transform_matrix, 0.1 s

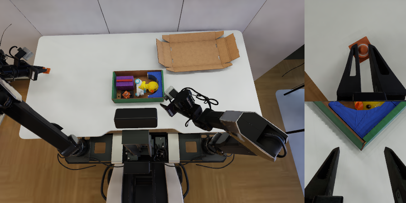R 205 -107 66, 52 52 -68, 72 -70 1, 62. L 374 505 72, 51 -38 -77, -59 -81 1, 16. Camera -48 -36 820, 31 0 -95, -1 -100 0
right matrix: 0.464 0.717 0.519 0.205 0.493 -0.697 0.521 -0.107 0.736 0.014 -0.677 0.066; gripper: 0.062
left matrix: 0.628 -0.588 0.510 0.374 -0.446 -0.809 -0.383 0.505 0.637 0.013 -0.771 0.072; gripper: 0.016

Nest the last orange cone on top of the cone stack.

right matrix: 0.464 0.718 0.519 0.205 0.494 -0.696 0.521 -0.107 0.735 0.015 -0.677 0.066
left matrix: 0.558 -0.682 0.472 0.366 -0.520 -0.731 -0.442 0.471 0.646 0.001 -0.763 0.099; gripper: 0.000
